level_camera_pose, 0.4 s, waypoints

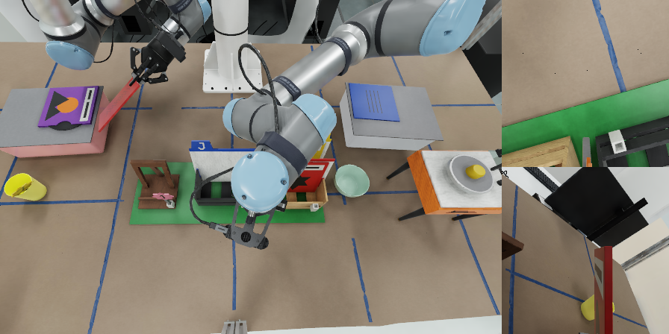R -333 546 526, -65 36 -67, -61 -77 18, 6. L 45 585 174, 7 98 20, -95 1 30, 4. Camera 801, 4 91 42, 100 -4 0
R417636381435536433439423518006 L511646294507598520405501530004

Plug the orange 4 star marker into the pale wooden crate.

R452617374487551415404473498000 L542643287518598511445500583000
